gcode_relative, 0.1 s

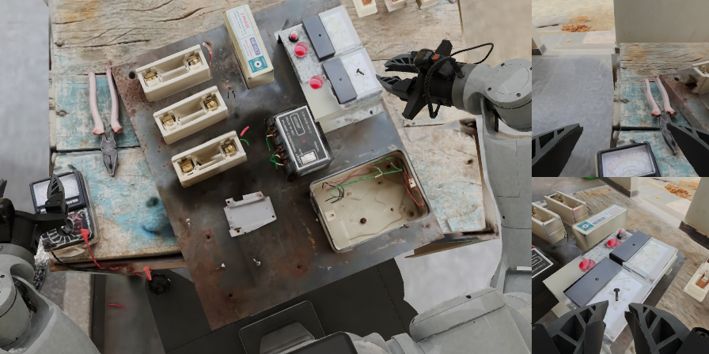R 426 -344 149, 61 48 -64, 62 -78 0, 21. L 461 304 176, 79 -22 -57, -27 -96 -1, 79. Camera 148 -3 1218, 17 -7 -98, -36 -93 0

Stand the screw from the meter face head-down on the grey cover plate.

T1 G91 G1 X3.5 Y3.3 Z-4.6 A0.0 B0.1 C0.1 S19.6
